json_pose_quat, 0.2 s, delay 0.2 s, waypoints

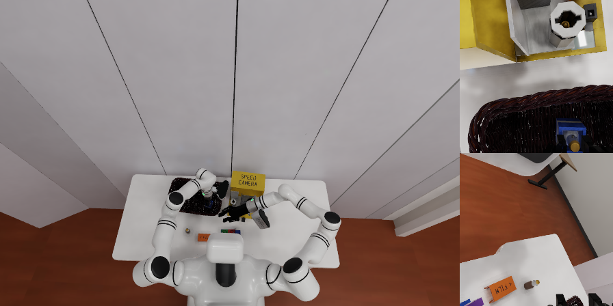R 269 23 254, -21 84 -50, 39 54 75, 33. L 412 115 68, 0 1 -100, -97 23 0, 25. Camera -96 -8 1435, 52 1 -85, 4 -100 1
{"right": {"position": [0.269, 0.023, 0.254], "rotation": [0.190, -0.123, -0.857, -0.464], "gripper": 0.033}, "left": {"position": [0.412, 0.115, 0.068], "rotation": [0.003, -0.619, 0.786, 0.001], "gripper": 0.025}}

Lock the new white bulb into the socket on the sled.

{"right": {"rotation": [0.187, -0.122, -0.859, -0.461]}, "left": {"rotation": [0.003, -0.617, 0.787, 0.001], "gripper": 0.021}}
